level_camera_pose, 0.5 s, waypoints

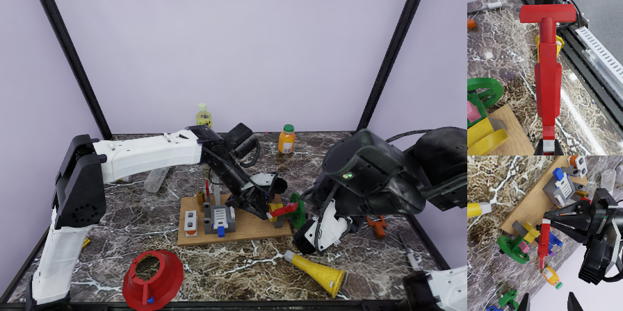R 148 382 301, -38 77 51, -67 -61 42, 30. L 69 500 358, 62 67 -41, -49 -8 -87, 8. Camera 653, -1 65 76, 100 1 0
R537596325462577551433439542030 L517625339562567459451492413008

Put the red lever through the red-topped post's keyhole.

L519621338565563458449496414000
